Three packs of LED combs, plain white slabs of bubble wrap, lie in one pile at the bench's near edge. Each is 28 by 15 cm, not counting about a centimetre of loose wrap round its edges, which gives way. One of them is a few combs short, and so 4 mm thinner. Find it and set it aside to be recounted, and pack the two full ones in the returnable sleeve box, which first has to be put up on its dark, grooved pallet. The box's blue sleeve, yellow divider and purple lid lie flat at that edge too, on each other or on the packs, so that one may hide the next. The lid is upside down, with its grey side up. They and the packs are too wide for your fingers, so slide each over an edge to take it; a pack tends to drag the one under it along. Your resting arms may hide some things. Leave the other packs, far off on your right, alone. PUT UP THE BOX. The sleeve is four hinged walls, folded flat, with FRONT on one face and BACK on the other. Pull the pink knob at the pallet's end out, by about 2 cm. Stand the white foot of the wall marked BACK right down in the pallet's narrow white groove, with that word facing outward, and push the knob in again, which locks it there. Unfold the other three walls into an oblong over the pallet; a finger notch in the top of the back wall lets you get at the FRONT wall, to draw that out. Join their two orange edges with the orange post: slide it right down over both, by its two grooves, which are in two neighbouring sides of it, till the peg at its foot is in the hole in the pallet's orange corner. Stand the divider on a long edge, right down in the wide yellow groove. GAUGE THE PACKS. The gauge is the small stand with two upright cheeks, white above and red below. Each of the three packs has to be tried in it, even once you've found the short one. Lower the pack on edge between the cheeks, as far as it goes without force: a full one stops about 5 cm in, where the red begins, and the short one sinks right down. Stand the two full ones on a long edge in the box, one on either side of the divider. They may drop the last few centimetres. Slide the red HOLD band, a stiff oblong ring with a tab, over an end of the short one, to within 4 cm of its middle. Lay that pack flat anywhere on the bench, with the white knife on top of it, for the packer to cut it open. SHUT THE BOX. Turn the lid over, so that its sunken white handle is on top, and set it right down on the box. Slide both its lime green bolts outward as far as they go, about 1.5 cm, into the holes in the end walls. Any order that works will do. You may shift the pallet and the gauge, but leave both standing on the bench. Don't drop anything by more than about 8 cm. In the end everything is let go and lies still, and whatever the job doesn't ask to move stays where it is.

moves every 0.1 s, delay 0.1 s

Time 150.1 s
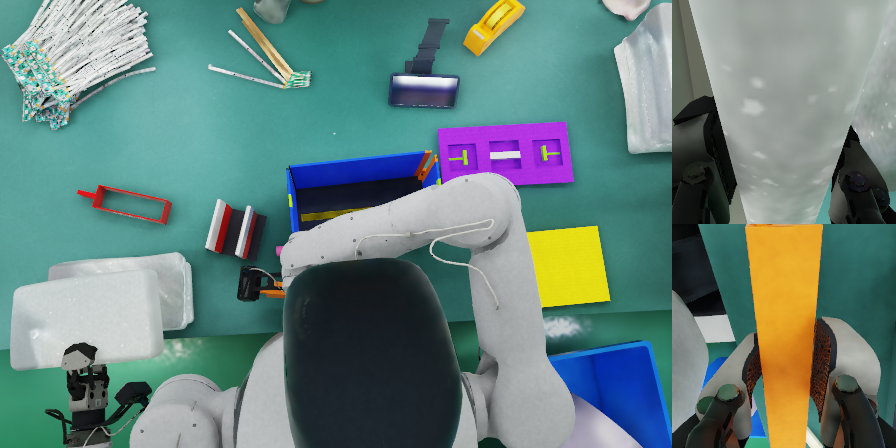C581 R475795263484597483509519598030e549690289 L376767239489512599520598490048e444720144

R503471504487513504490e527487499 L491468511490498487490e484459492
R503472507488513504490 L491471513489497487490e482460495
R502472506488514504490 L494476514488498487490
R501472505487514504490 L494477514488498488490
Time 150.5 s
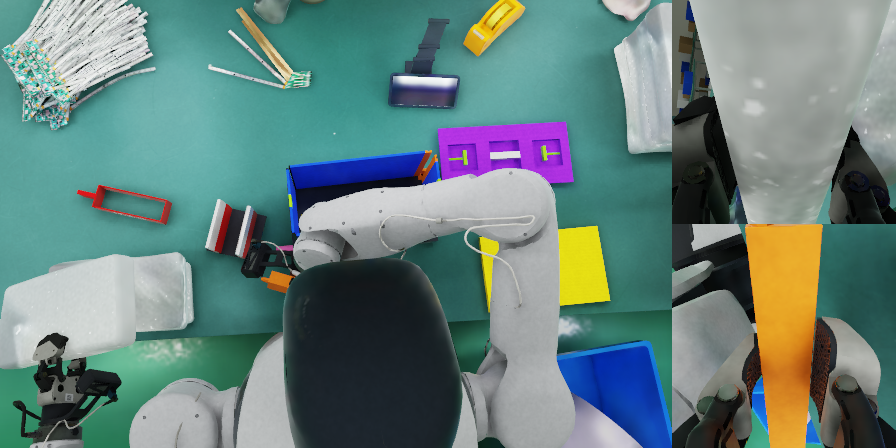C581 R477784264475592468526538589030e561688290 L371755243489528595542588479048e439705141

R501474506487514504490 L496479515487498489490
R500475507487514503490e520495497 L498480515486498490490
R500475508487514503490e516494496 L502481515485499491490
R500476510488513502490 L504481515485499491490
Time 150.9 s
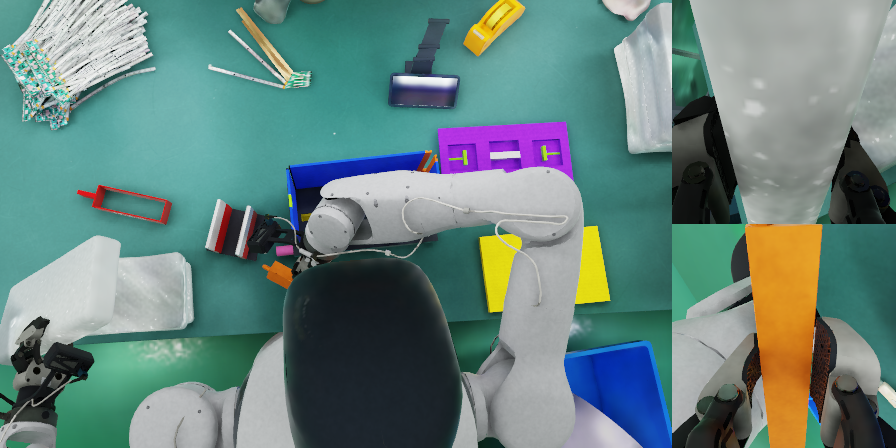C581 R477774266465583457541555573030e570688289 L370747249492547588560573467048e431694142

R501477511487513502490 L508481516484500492490
R500477511486514502490 L511481516483500494490e476453518
R501478513486514502490 L515481519482501495490e477443525
R501479513487513502490e513498496 L518484519481501495490
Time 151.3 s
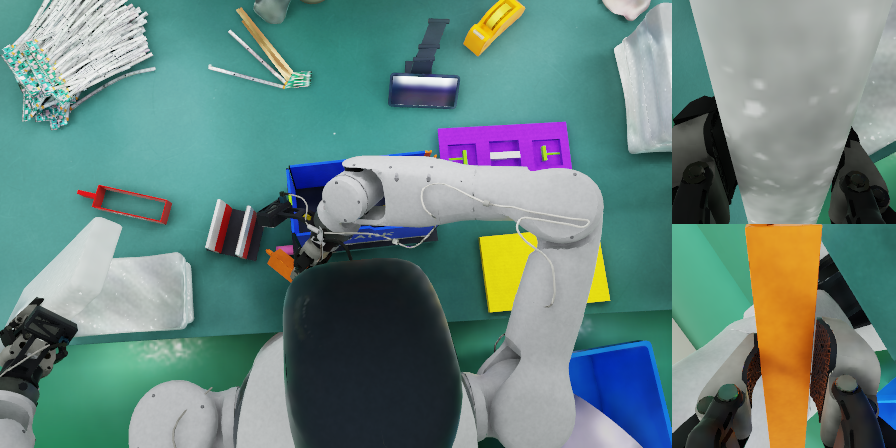C581 R478763270454572448553569548030e578688288 L374739257499568574571553453048e421676149

R501480514488513501490e511496496 L521486521482501496490
R503482515489512501490 L522488522483500496490e489441544
R502487511492508501490 L517492516488500498490e497453537
R503488511492508501490 L515497515488499499490
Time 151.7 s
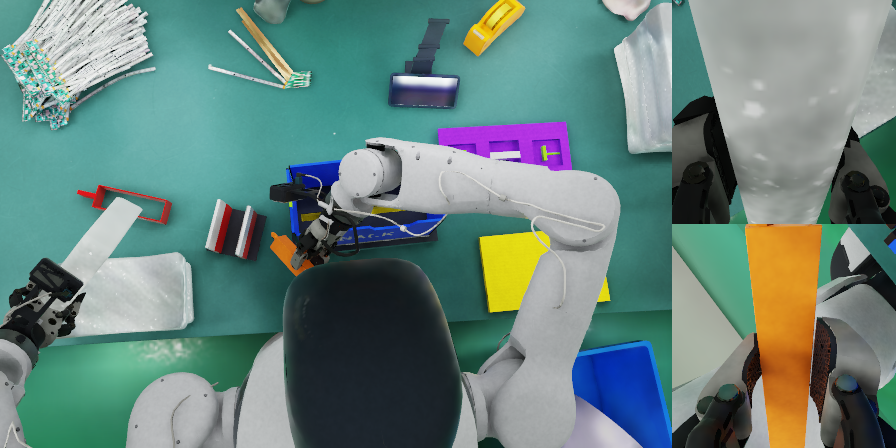C581 R478757275445563445559576528030e583688287 L383734266505581559575536444048e414656163

R502486511490509501490 L519498519487497498490
R503487513491509501490e507497497 L520498520488498498490
R503487513491508501490e507496496 L519502520488496499490
R506486514491509501490 L520505522488494499490
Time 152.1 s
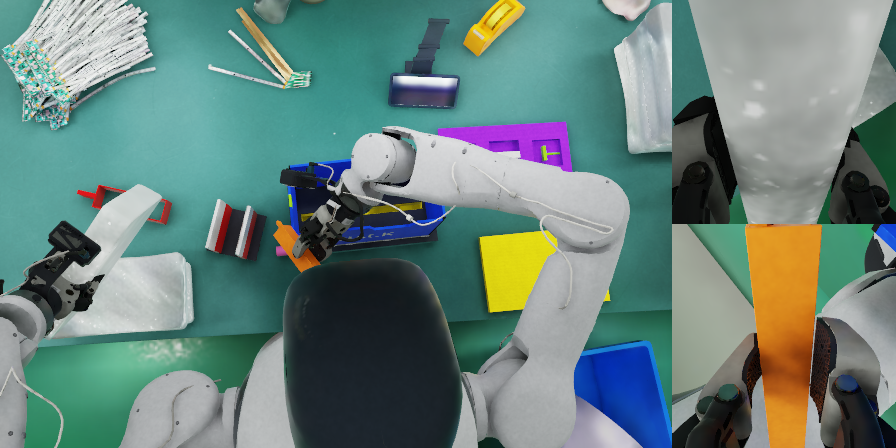C581 R479752279438555444561579510030e586689286 L391733274507589545580522445048e414642179

R505488514492509501490 L520506518489495499490
R506488515491509501490 L520509517489495500490e513478548
R507487516490510501490 L522512518489493500490
R507488516491509501490 L521512516490494500490
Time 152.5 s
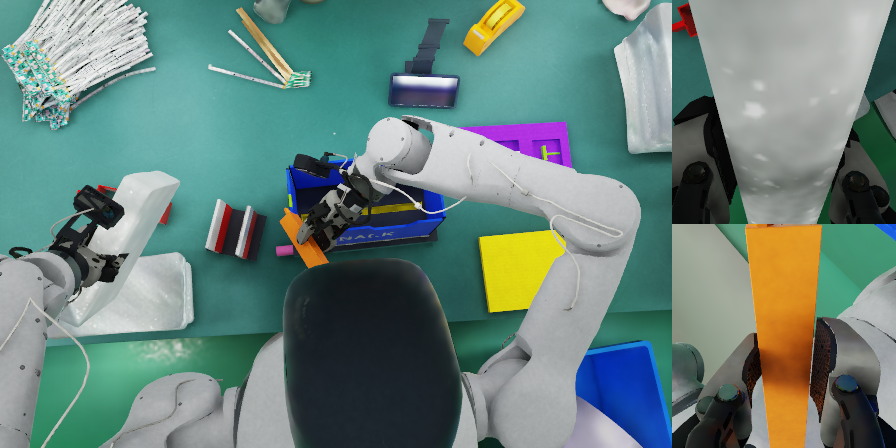C581 R482747285431547446561579491030e590689285 L401737282507594532586511451048e416634197

R508488515491508501490e508496495 L521513514490494501490
R509488517491509501490e508495495 L523514515490493501490
R510489518492509501490 L525515514490494501490
R511489517492509501490 L525515513491494502490
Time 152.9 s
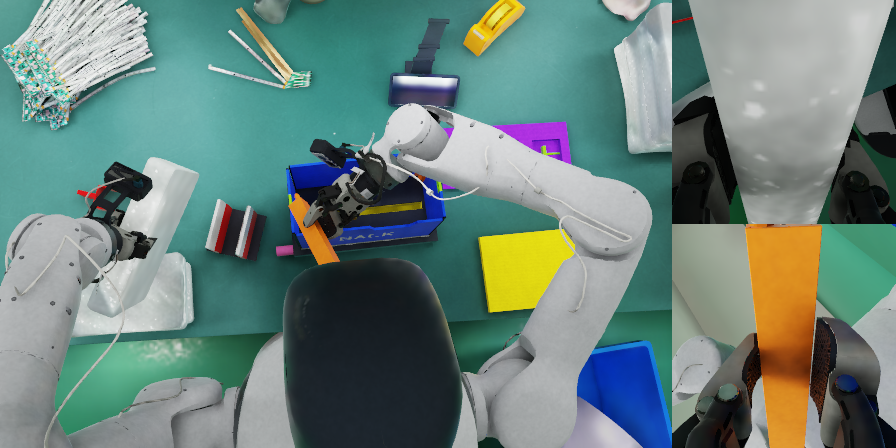C581 R485742291424540449558577474030e594689283 L411743288505598520592503460048e421630215

R512489517492509501490 L527515512491494502490
R512489518491509501490 L529516512491494501490
R508493512495506501490 L517510508495497501490
R509494511495506501490 L518509507496498502490
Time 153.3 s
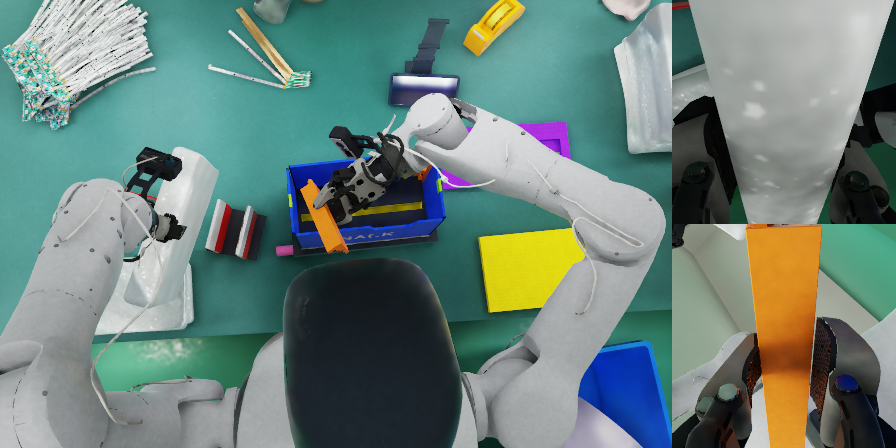C581 R489738297418534453554574460030e598690281 L421749292504599510595500469048e426631229

R511491514492508501490 L526510509494495502490
R514490518491509502490 L534512511493496501490
R509494512495506501490 L520508508496498501490
R512494513494506501490e506496495 L517512507498499502490
